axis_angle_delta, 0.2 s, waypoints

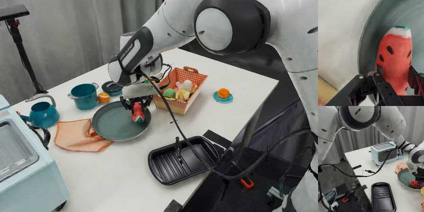R 635 -178 40, -2 1 -100, 70 71 0, 39. Camera 182 399 642, 41 -68 -61, -86 -51 0

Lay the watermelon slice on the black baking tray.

position: -2.0 2.6 4.5; rotation: 0.00 -0.01 -1.00 6.4; gripper: 0.0
